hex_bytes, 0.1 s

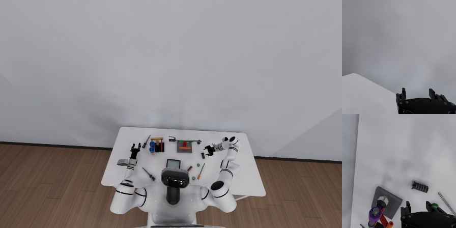R 321 1172 503, -45 88 15, 30 31 -90, 42. L -315 1135 553, 9 -3 100, 89 -45 -10, 59. Camera 1281, 0 78 63, 100 0 0

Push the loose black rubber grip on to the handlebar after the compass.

7FD81280D7C281771F413800800800800800800000
